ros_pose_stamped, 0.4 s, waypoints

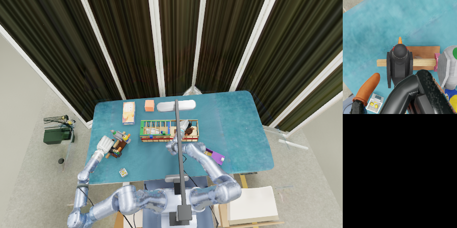R 501 -105 67, 2 -1 -100, 100 -5 2, 60, tips -42 84 125, -59 134 142, -43 77 79, -57 76 66, -73 78 57. L 367 459 164, 11 12 -99, 86 -52 3, 66, tips 17 82 132, 33 143 143, 30 84 80, 44 81 69, 59 84 56. Camera -103 22 1354, 51 -1 -86, -6 -100 -2
right_pose: {position: {x: 0.5009, y: -0.1053, z: 0.0675}, orientation: {x: 0.725, y: 0.688, z: 0.002, w: 0.010}}
right_gripper: {position: 0.0596}
right_thumb: {thumb_x: -0.0421, thumb_y: 0.0842, thumb_z: 0.1251}
right_index: {index_x: -0.0590, index_y: 0.1335, index_z: 0.1424}
right_middle: {middle_x: -0.0427, middle_y: 0.0771, middle_z: 0.0788}
right_ring: {ring_x: -0.0569, ring_y: 0.0763, ring_z: 0.0661}
right_little: {little_x: -0.0728, little_y: 0.0782, little_z: 0.0567}
left_pose: {position: {x: 0.3673, y: 0.4592, z: 0.1639}, orientation: {x: -0.868, y: -0.490, z: -0.077, w: 0.027}}
left_gripper: {position: 0.0661}
left_thumb: {thumb_x: 0.0172, thumb_y: 0.0824, thumb_z: 0.1316}
left_index: {index_x: 0.0334, index_y: 0.1433, index_z: 0.1430}
left_middle: {middle_x: 0.0300, middle_y: 0.0836, middle_z: 0.0798}
left_ring: {ring_x: 0.0443, ring_y: 0.0813, ring_z: 0.0691}
left_little: {little_x: 0.0586, little_y: 0.0841, little_z: 0.0562}

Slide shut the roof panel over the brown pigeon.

right_pose: {position: {x: 0.5011, y: -0.1041, z: 0.1199}, orientation: {x: 0.724, y: 0.689, z: 0.004, w: 0.008}}
right_gripper: {position: 0.0658}
right_thumb: {thumb_x: -0.0418, thumb_y: 0.0849, thumb_z: 0.1245}
right_index: {index_x: -0.0590, index_y: 0.1334, index_z: 0.1424}
right_little: {little_x: -0.0726, little_y: 0.0782, little_z: 0.0566}
left_pose: {position: {x: 0.3673, y: 0.4592, z: 0.1638}, orientation: {x: -0.868, y: -0.490, z: -0.077, w: 0.027}}
left_gripper: {position: 0.0710}
left_thumb: {thumb_x: 0.0170, thumb_y: 0.0829, thumb_z: 0.1312}
left_little: {little_x: 0.0585, little_y: 0.0841, little_z: 0.0562}
